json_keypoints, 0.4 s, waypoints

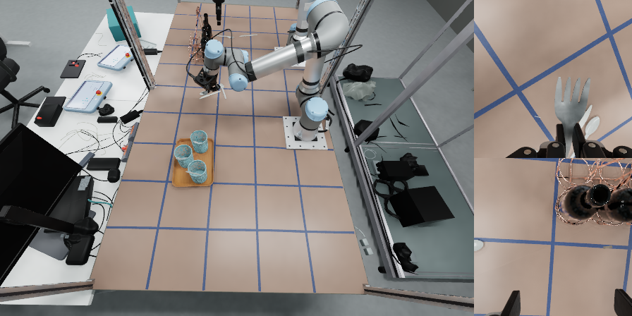R 556 -245 325, 3 -4 -100, 7 -100 4, 88. L 592 239 202, 17 -23 -96, 85 -46 26, 12. Camera 449 1137 1026, -3 -49 -87, -100 -1 4
{"right": {"points": [552.6, -239.8, 445.1, 552.6, -191.3, 322.9, 559.9, -298.5, 327.6]}, "left": {"points": [571.6, 266.5, 317.2, 606.1, 231.5, 206.6, 578.8, 246.3, 198.1]}}

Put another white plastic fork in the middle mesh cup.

{"left": {"points": [634.6, 395.7, 323.5, 680.0, 392.6, 212.0, 664.9, 405.0, 207.3]}}
